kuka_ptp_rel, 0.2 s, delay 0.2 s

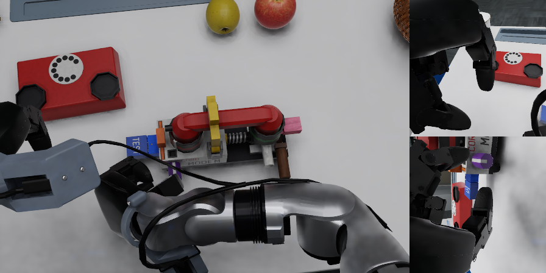R joints -53 0 80 13 -85 -9 42, 242 77 64, 65 -47 -60, 1 79 -61, 42, tips 3 58 129, 1 108 124, -41 42 60. L joints -15 103 -24 -36 -27 39 0, 243 214 183, -17 -17 -97, -98 12 15, 38, tips 4 -60 120, 0 -112 126, -40 -49 61. Camera 54 30 776, 34 -3 -94, -8 -100 0

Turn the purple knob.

R: PTP_REL {A1 0.24, A2 -0.44, A3 -0.20, A4 -0.54, A5 -0.13, A6 0.41, A7 0.02}
R: GRIP(38.7)
L: GRIP(44.2)
